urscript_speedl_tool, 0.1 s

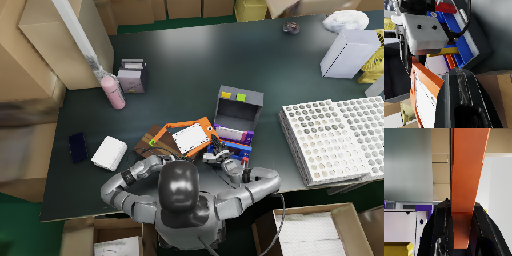R 71 951 467, -42 0 91, 0 -100 0, 14. L -29 958 353, 83 50 24, -43 85 -31, 0. Camera 1120, -2 88 47, 100 2 0

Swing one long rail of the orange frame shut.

speedl(in_tool([0.000, 0.000, 0.000, 0.00, 0.00, 0.00]), a=5) # right
rq_move(255) # right
speedl(in_tool([-0.025, 0.005, -0.007, 0.00, 0.00, 0.00]), a=5) # left
rq_move(255) # left
